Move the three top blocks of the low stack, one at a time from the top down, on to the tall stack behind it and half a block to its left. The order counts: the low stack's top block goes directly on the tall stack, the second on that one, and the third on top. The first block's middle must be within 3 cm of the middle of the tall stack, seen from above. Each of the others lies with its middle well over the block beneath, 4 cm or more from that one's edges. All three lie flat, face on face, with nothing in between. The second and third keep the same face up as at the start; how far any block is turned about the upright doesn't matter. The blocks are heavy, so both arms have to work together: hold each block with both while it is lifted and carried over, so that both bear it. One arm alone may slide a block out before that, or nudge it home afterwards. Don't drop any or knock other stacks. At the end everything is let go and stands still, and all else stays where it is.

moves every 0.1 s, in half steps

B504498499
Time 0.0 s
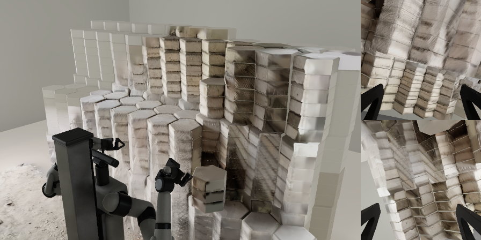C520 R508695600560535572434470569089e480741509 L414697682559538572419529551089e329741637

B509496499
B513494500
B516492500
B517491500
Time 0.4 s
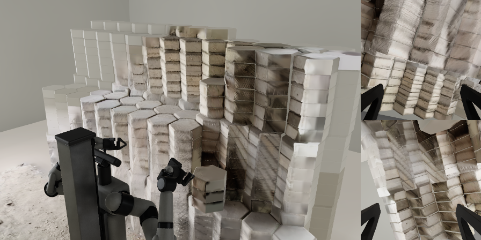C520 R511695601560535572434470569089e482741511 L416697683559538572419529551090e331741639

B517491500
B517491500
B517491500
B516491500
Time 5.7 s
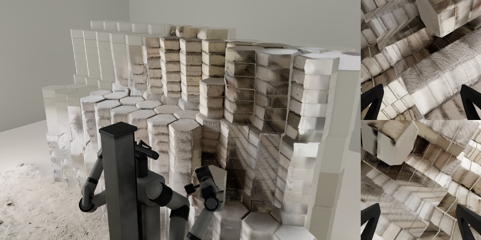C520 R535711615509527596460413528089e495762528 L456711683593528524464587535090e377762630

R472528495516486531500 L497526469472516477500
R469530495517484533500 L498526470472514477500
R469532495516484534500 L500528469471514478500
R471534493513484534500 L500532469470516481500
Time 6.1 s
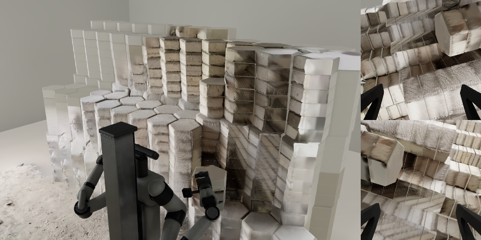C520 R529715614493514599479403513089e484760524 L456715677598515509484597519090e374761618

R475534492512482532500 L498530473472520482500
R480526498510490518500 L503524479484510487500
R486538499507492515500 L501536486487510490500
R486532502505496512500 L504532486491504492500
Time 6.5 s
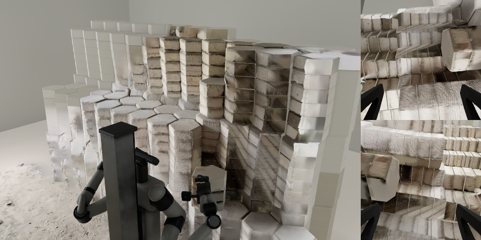C520 R526719613484506599492400504089e483767523 L455718673600505500495600508090e373768617

R489542499505490515500 L501540486488510492500
R484534503505496512500 L504532483489504493500
R493554501502496506500 L503554495493504498500
R491546502503500503500 L506548492496500498500
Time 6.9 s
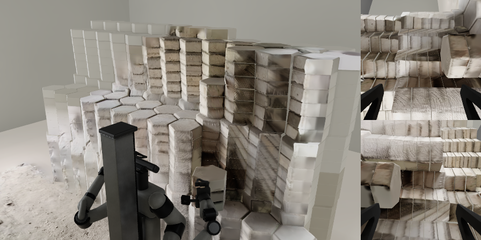C520 R524724612481502598498400501089e484777522 L455724672600500497500600502090e373777618

R496558501501498504500 L503560495497504500500
R493546504501500504500 L505546490499500498500
R493548504 L505546493497500497500
R494562502498498501500 L503562497498502501500
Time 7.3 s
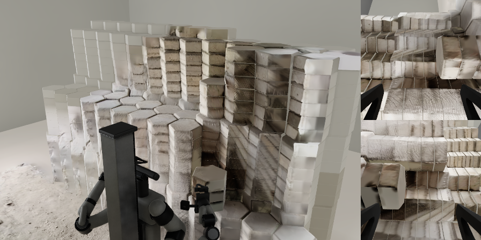C520 R524732612481501598499400500089e484786522 L455731671600500496500600502090e373786618

R497552503500500503500 L503552497497500500500
R497560503 L505558496
R498574501500496500500 L502572499501504502500
R497556503501498502500 L505556496499502498500
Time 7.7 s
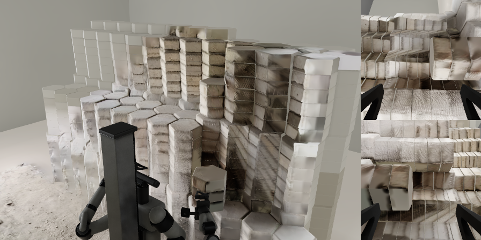C520 R524742612480500598501400500089e485796522 L455741671600499496501600501090e373796618

R495534504 L505534496
R495548504 L503548497
R500568503499496498500 L501568502500504503500
R497554503500500500500 L503554497500500500500
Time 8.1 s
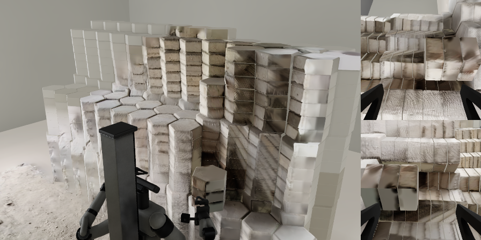C520 R524749613480501598500400501089e485802522 L455748671600499495501600500090e372803618

R494558502 L505560496
R497546503 L503548497
R515552508498498501460 L506552513
R530558514497498500460 L510556531
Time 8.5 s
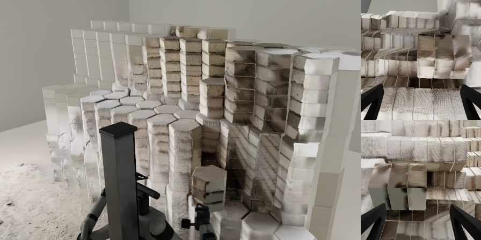C520 R525758613480501598501400501074e485811522 L455757672600499497501600500090e372811618

R549530521496496498460e564530522 L516530544
R558492524497494497460e594520527 L522494547e511524577
R557478527496496495461 L520482548502502499500e515520582
R553480534495496497478 L527482538
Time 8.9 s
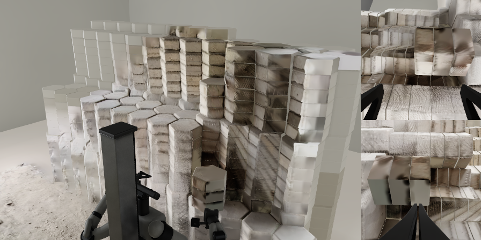C520 R537759619477504597500400504001e502813526 L460759682600499495501600499090e374815631

R555482540495496497500 L533478532
R555480543495494497500 L537478531501502502500
R533484527496496498500 L523484520
R533484530496496498500 L526486518
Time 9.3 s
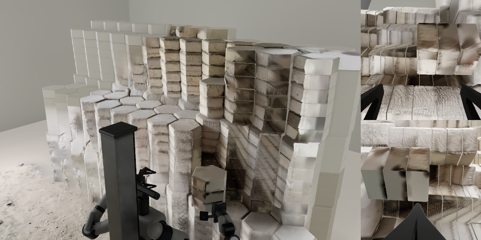C520 R546756626473507596499400507000e517806528 L466756687600500494500600500090e374812642

R547484539496496498500 L535482523500502500500
R556478547495496497500 L542480525
R530484532 L524484516
R527486535497498497500 L526486515
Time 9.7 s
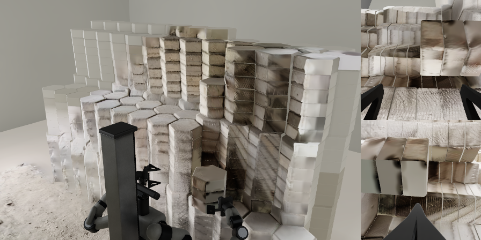C520 R554752633471510595497401510000e529798531 L472752691600500493500600500090e374808651

R536484548497496500500 L535484523
R542480559495496497500 L543482526e490446553
R521484537496496495500 L527486516502502499500e486454533
R517486538497496497500 L529494515
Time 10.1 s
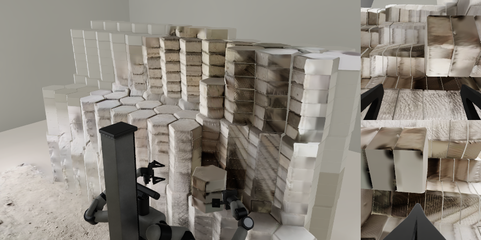C520 R561749642469512594497401512000e538787535 L479749694600499492501600500090e373800659

R526486552499496498500 L537492519
R532484565495496497500 L544486523
R514484541498496494500 L530486514
R516486544496498495500 L529490515e500454531
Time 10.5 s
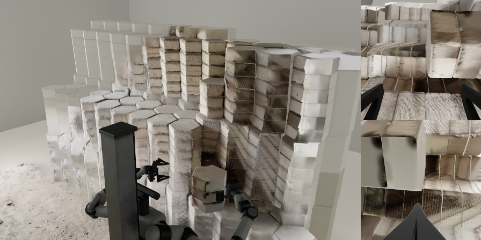C520 R566746652467514593497401513000e545773540 L486746698600499492501600500090e374793666

R525488554497496497500 L537488521500502500500e504444536
R530488566493496495500 L546492523
R519500568495496494500 L544508520
R517518569493496495500 L537512516
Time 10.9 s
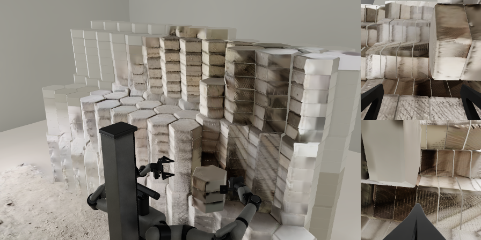C520 R571743665465515593494401514000e549753550 L494745701600499490501600500090e375784672

R511532546493496498500 L524516513
R510552539494500500500 L518528511
R506556537 L515538511
R505554533 L512542508
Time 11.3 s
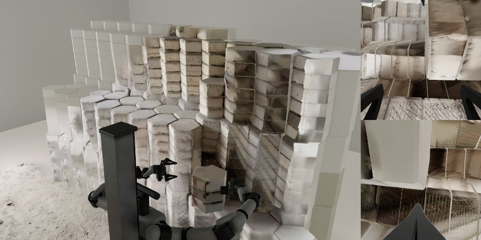C520 R573750672464517592494401516000e550748558 L497749703600499491501600501090e376782674

R505544527 L511536504
R506536526 L510530502
R504532523 L508530501
R503530519 L507526499
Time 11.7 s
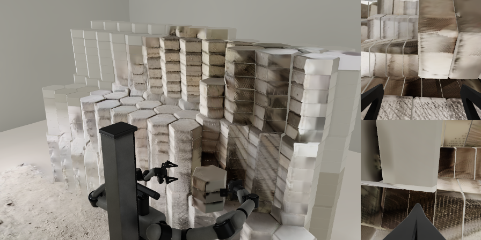C520 R573757677464517592494402516000e552748563 L498755705600499492501600500090e376781675

R506522513 L507522499
R506516510 L507518496
R503514510 L506518498
R502516512 L506518498
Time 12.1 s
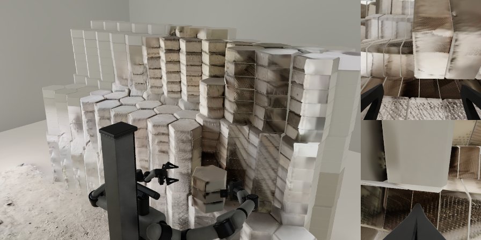C520 R573760679464517592494402516000e552749565 L499757705600499492501600500090e376781675

R503518510 L506518498
R505518509 L505518496
R504510507 L503514497
R501506504e503516503 L503510497
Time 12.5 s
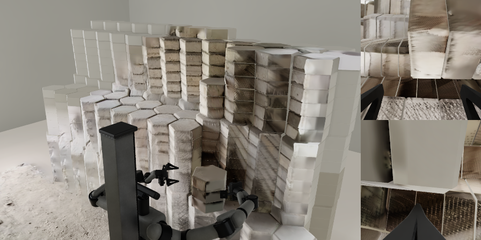C520 R573762681464518592494402516000e552749566 L500759706600499492501600500090e376781675

R503502503e503516500 L503508495
R506506500 L502508496
R509508498 L502506496
R506506498 L503506497
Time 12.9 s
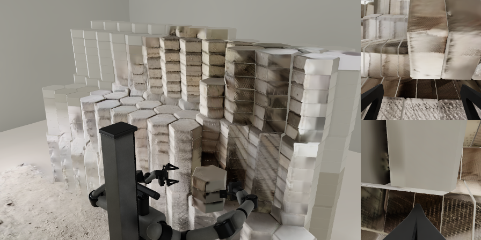C520 R573762681464517592493402516000e553751566 L500759705600499492501600500090e376781675

R504504499 L503504497
R504504499 L502504499
R503504500
R503504500
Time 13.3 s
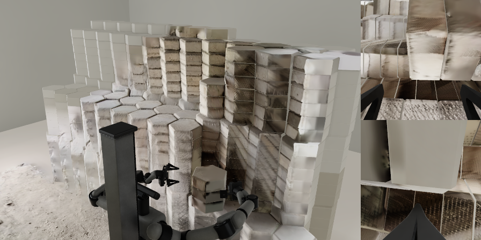C520 R573762681464518592493402516000e553751566 L500759705600499491501600500090e376781675

hold
hold
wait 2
R485504507
R466508516
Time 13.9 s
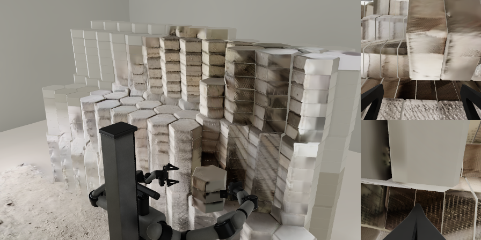C520 R574762681465518592493402516000e553751566 L500759705600499491501600500090e376781675

R456508516500494500500
R458502509500492500500
R468498509500494500500
R462500508500492500500
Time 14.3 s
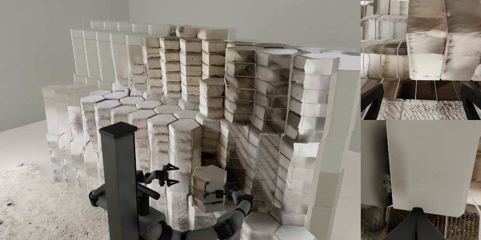C520 R567764684463518591494402517000e552751565 L500759705600499491501600500090e377781675

R464498510502492499500
R452498512502490499500
R443498507500494500500
R433498502500498500500
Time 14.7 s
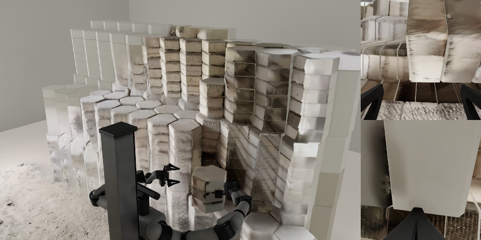C520 R567764684468517593495401516000e552752562 L501759705600499491501600500090e377781676

R425498496499500498500e495522457
R417498493499500498500e492528454
R407498491502498499500
R400498492500494497500
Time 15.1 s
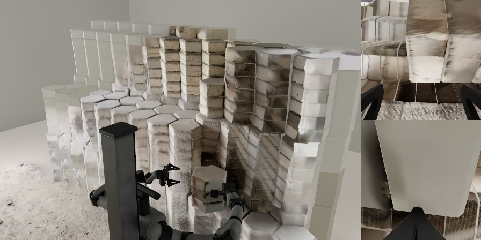C520 R566764682483517597499401517000e551758553 L501759705600499491501600500090e377781676

R396498493499492496500
R391498494499492496500
R388498494499490496500
R390498495499490496500
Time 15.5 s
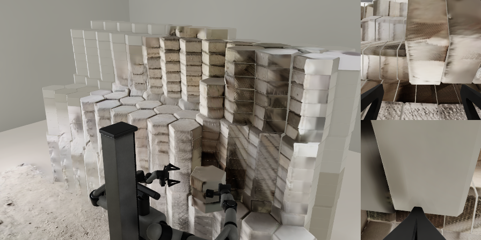C520 R563764680495517598502401517000e549763547 L502759704600499490501600500090e378781676

R390498498499490496500
R388500499498492494500
R387500501499492493500
R385500502499490493500
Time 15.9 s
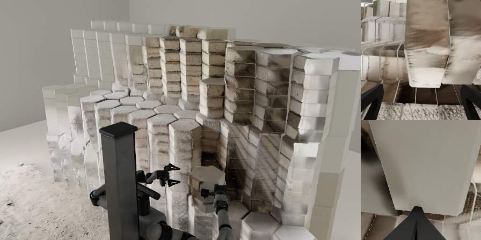C520 R559764678507517598505402517000e547766543 L502759704600499490501600500090e378781676

R388500502499490493500
R391500503498492491500e495504504
R356494509498496489500
R366514511496492493500 B499500505
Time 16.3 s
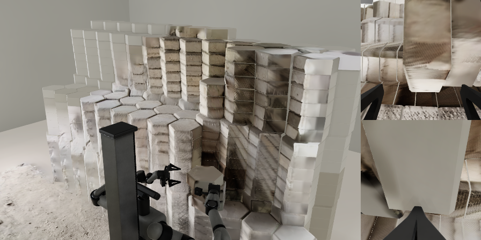C520 R552762676517517597507402516000e545767542 L503759704599499489501600500090e378781676

R403512514498488491500 B499500505
R408514514498486491500 B499501506
R414514515496490493500 B500501505
R413514516496490493500 B500501505
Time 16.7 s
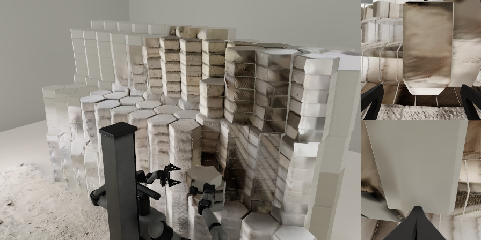C520 R547762676522517596508402516000e545766544 L502759704599499490501600500090e378781676

R420514515498484491500
R400510519498486489500e509486532 B500501506
R400508519498488491500
R410510518498486491500
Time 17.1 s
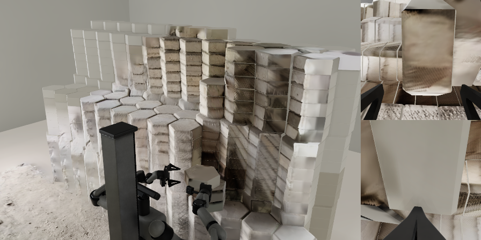C520 R542762676527518595509402516000e546766548 L502759704599499490501600500090e378781676

R428508515498482491500
R437508516498482491500
R437508516499482493500
R437508516499482493500
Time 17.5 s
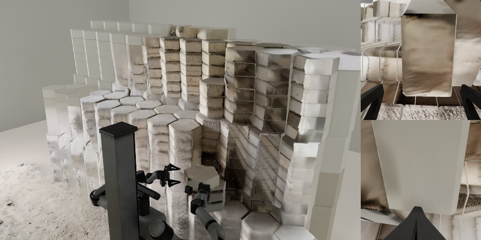C520 R541762677528518594509402516000e547765549 L502759704599499490501600500090e378781676

R500500500500500500500
hold
R494500500
R489500499
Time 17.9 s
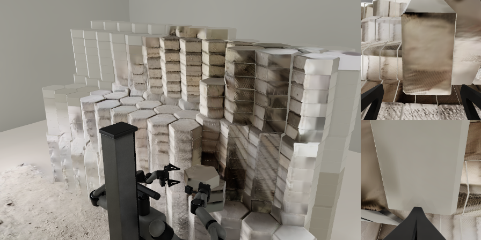C520 R542762677529518594510402516000e547766549 L502759704600499490501600500090e378781676

R489500499
R489500499
R487500501
R487500500
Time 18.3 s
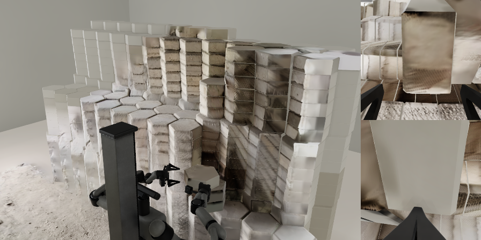C520 R542762677528518594510402516000e546767548 L501759704600499491501600500090e377781675

R489500502
R486500502
R487500503
R489500502
R489500502
R489500502
R482500473503492497500
R474500443505486496500
R486508444504492499500
R489516459508494501540 L500506500
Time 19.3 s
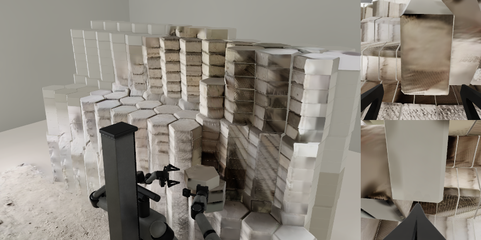C520 R536760669519514597506401513004e541776539 L501760704599499490501600500090e378784676

R457518471510482499540 L498504504
R445514492513476497540 L504506505
R453514509511478498540 L510502499
R459512517509482498540 L510498499
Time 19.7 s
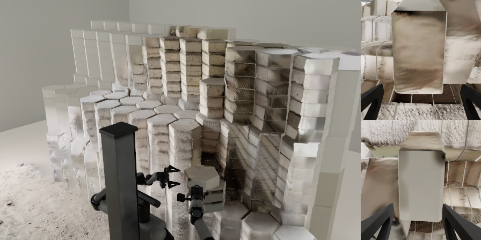C520 R524761668503507600501400506065e540784538 L502763704600500491500600500090e378789677

R472506519507486499533 L510492499500498500500
R479502521506488500517 L511490501
R484500522504490499506 L510492497
R489498518506494498500 L510494494
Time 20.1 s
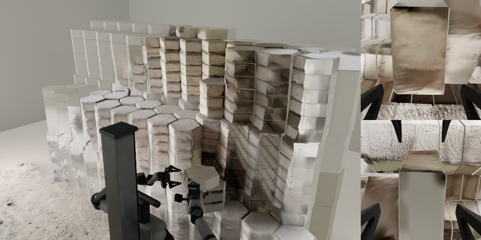C520 R519762672494503600501400503088e542783541 L503763705600499492501600500090e379788678

R490500513504496499500 L509494495
R495500510503496500500e509484511 L506494495
R498498510503496500500e508482509 L506492495500498500500
R489494509506496498500 L507492496
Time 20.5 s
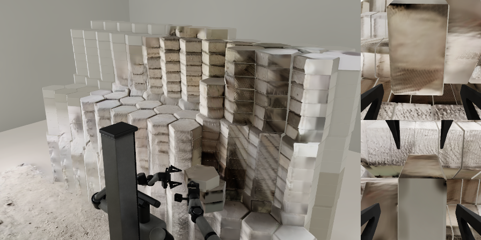C520 R518762674492502600501400502088e544780543 L504763706600499493501600500090e379787678

R488498510506494498500 L509494492
R492506509 L508492493
R498502504 L506494495
R504498502 L503492495
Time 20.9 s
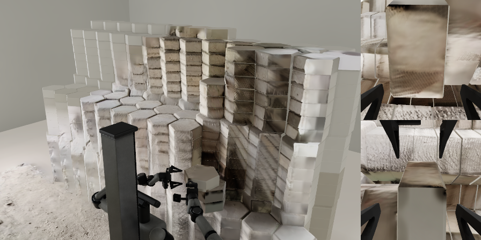C520 R515762675488501599500400501088e545779545 L505763705600499494501600500090e380787678

R507498502 L503492495
R507498502 L503492495
R504498502 L502492496
L502494496
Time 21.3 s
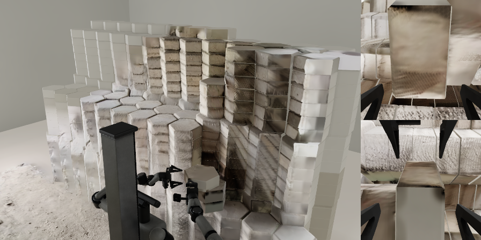C520 R516762675488500599500400500088e545779545 L505762705600498494502600501090e380786678

hold
hold
hold
hold
R502500509 L508500501
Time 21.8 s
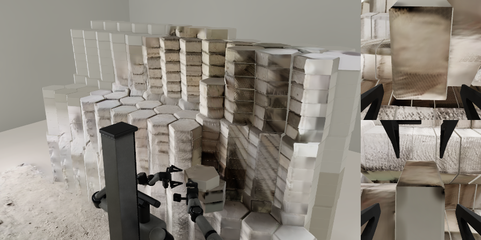C520 R516762675488500599500400500088e545779545 L505762705600499493501600500090e380786679

R504498520 L517496504
R503500531 L526494506
R502500536e517456538 L530496514
R500502524e511462525 L518498511
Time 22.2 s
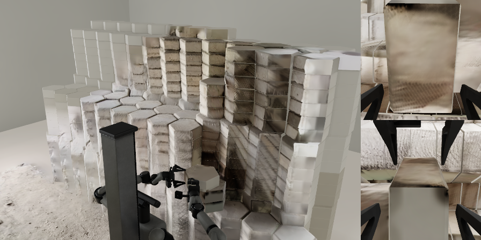C520 R518761681489500599500400500088e548774551 L510762705600500493500600501090e383780682

R494498518499500498500 L515498508
R491504521 L518498511
R497506524 L519500510
R503504519 L513498510
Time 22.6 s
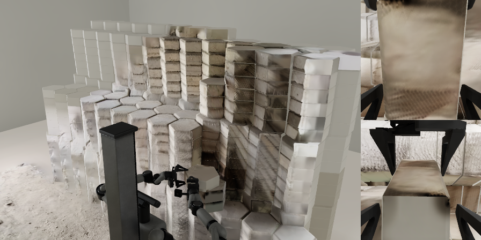C520 R517761686489500599500400500088e549769556 L514762706600500492500600501090e386776684

R500504516 L512498511
R500504516 L512498511
R500504516498502501500 L512498508
R501504510 L508498506e508504503
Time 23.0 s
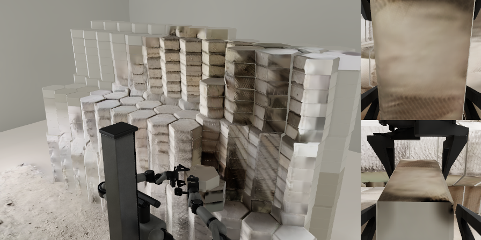C520 R518761688490500599500400500088e550768559 L517762706600500492500600501090e388773685

R498504507 L505498506e507508502
R498504507 L504506507
R500504506498500501460 L502508509497498500460
R501506502498500501460 L501502507499498498460
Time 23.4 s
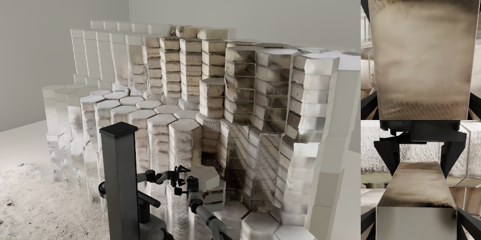C520 R517761690490501599500400501074e550767560 L518761706600501492500600501074e389773685

R502502499501500502460 L499498508500498497460
R502500499501500502460 L498498510500498497460
R500500500501500502460 L498498507500498497460
R500500500500500500460 L498496507500498497460
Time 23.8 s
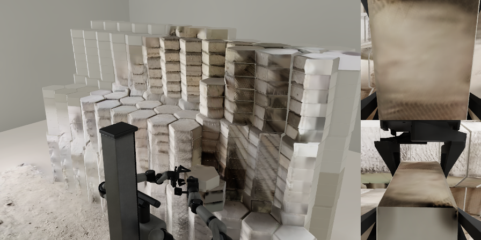C520 R517761690490501599500400501073e550767561 L518761706600501492500600501073e389773685

L498498510
L498498510
L498496507
L498496507
L498496507
L498498507
L498498507
L498496507
R500500500502500496490 L498492507499498493490
R500498500503500492490 L498486507501498489490
R499496498504500489490 L497482508501498486490
R499494498504500486490 L495478507503498485490
